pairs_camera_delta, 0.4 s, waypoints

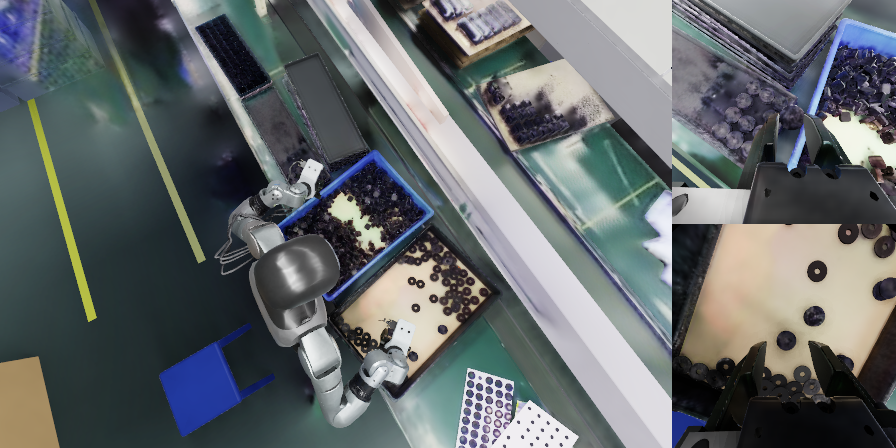R 175 335 878, 18 -12 98, 90 42 -11, 46. L -58 -147 972, 36 -40 84, 87 48 -15, 27. Camera 984, 0 -27 -96

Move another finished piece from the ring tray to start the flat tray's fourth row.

R: position x=+0 y=+0 z=+0 rotation rx=+0.0 ry=+0.0 rz=+0.1 grip=-1 | L: position x=-38 y=-44 z=+44 rotation rx=-6.0 ry=-6.4 rz=-12.4 grip=-15
